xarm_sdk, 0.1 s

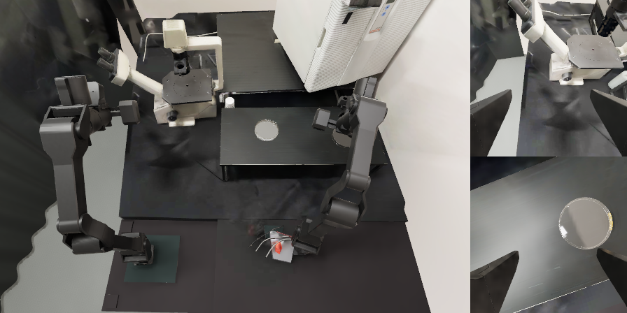R 329 -407 239, 36 -10 -93, -36 -93 -4, 86. L 355 288 368, 74 3 -67, 4 -100 0, 86. Camera -113 -40 954, 45 -2 -89, -5 -100 0
right.set_servo_cartesian([328.8, -407.1, 238.9, -177.7, -21.7, -22.1])
right.set_gripper_position(850)
left.set_servo_cartesian([355.2, 288.3, 367.8, 179.8, -47.9, 2.4])
left.set_gripper_position(848)

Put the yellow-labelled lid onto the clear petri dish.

right.set_servo_cartesian([326.9, -416.2, 229.3, -178.0, -19.7, -23.5])
left.set_servo_cartesian([355.2, 288.2, 368.1, 179.8, -47.9, 2.4])
